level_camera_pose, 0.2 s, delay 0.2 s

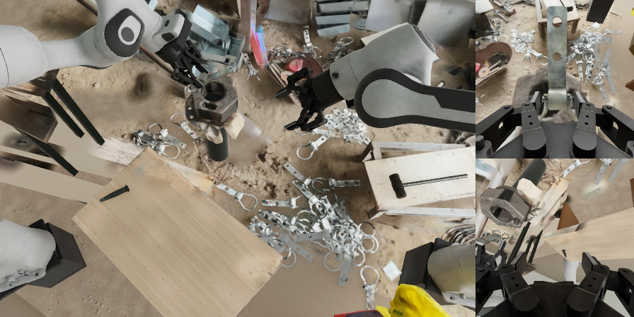R 109 712 461, -69 72 0, 22 21 -95, 75. L -117 808 644, 59 79 -14, -18 -4 -98, 45. Camera 1311, -1 91 42, 100 1 0
R527678365431572500522521405075 L471702411559579486482496402045

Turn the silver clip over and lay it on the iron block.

R518676376423564505508517402070 L472699410572567482479496402005
